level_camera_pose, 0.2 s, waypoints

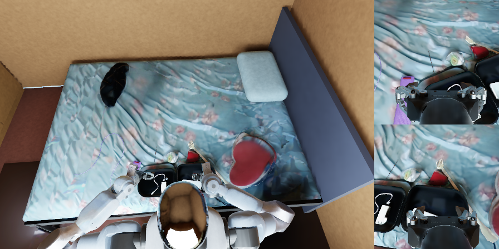R 63 1283 479, -12 86 50, 98 3 20, 77. L -267 1306 511, 18 79 59, 95 1 -31, 103. Camera 1471, -1 84 54, 100 1 0
R516821370488586550598503520077 L433826378518579559595501469103

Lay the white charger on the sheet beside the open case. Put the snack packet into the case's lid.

R509823369489587547598502519071 L437829382518581555595501468103
